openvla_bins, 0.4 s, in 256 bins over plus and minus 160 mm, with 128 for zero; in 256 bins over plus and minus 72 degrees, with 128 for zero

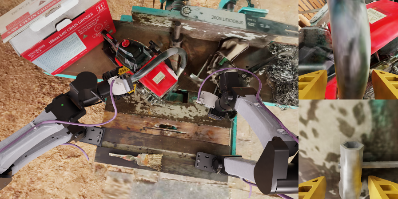R 294 42 799, 0 22 98, 41 -89 20, 44. L -70 -77 646, 78 -41 48, 36 91 21, 49. Camera 808, 0 -20 -98

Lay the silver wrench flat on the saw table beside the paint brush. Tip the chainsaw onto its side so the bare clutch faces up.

128 129 129 128 128 128 122 128 128 128 128 128 128 137
